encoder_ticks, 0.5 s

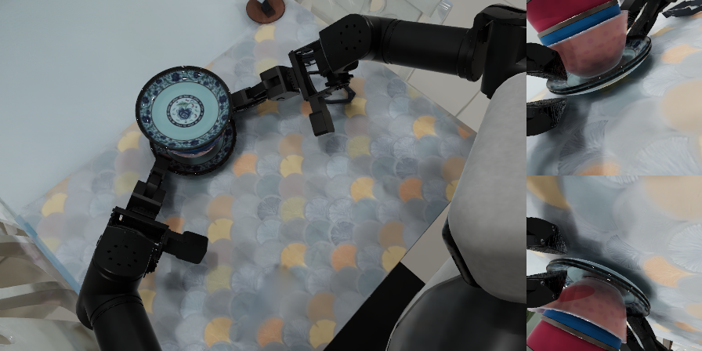R joints -46 -29 56 -47 80 -33 -14, 594 -118 23, 52 68 -51, 0 60 80, 20. L joints -39 23 -42 -51 -89 -33 7, 594 54 24, 53 -68 -51, 0 60 -80, 21. Camera 160 209 970, 26 -27 -93, -72 -70 0
1529,1716,2690,1518,2956,1668,1884,20,1608,2306,1565,1468,1037,1668,2123,21

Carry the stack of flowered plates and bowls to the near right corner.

1520,1728,2695,1537,2960,1671,1878,20,1598,2293,1560,1492,1030,1674,2132,21
